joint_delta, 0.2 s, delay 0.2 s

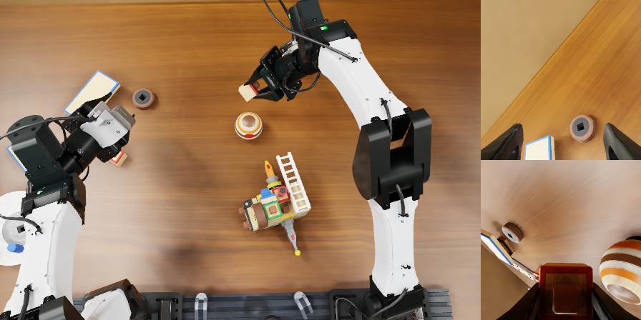R joints 15 136 117 -58 -40 57, 456 -4 106, -2 68 -73, -62 -58 -53, 31. L joints 21 73 37 7 42 57, 368 259 197, 84 -42 -35, -55 -63 -55, 55. Camera 33 30 903, 31 0 -95, -2 -100 0

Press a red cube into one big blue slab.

R542448465464415620489 L504526448589589604499
